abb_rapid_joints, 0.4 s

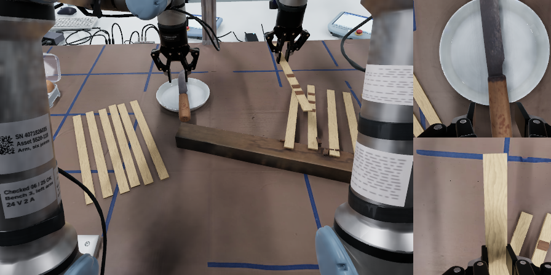R joints 91 -62 84 -113 -90 -4, 662 -228 128, -1 0 -100, 9 -100 0, 23. L joints -103 -115 -91 -65 90 -14, 580 99 116, -3 0 -100, 2 -100 0, 45. Camera -149 -14 601, 70 3 -71, 2 -100 -3
T_ROB_R: MoveAbsJ [91.3,-62.0,84.5,-113.4,-90.2,-4.4], vmax, fine, tool0;
T_ROB_R: g_MoveTo 23.5;
T_ROB_L: MoveAbsJ [-103.4,-115.5,-90.7,-65.1,89.9,-14.5], vmax, fine, tool0;
T_ROB_L: g_MoveTo 45.4;

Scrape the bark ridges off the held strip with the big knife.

T_ROB_R: MoveAbsJ [91.3,-62.0,84.3,-113.2,-90.1,-4.4], vmax, fine, tool0;
T_ROB_R: g_MoveTo 0.0;
T_ROB_L: MoveAbsJ [-104.0,-117.7,-90.9,-62.6,89.8,-19.9], vmax, fine, tool0;
T_ROB_L: g_MoveTo 45.9;
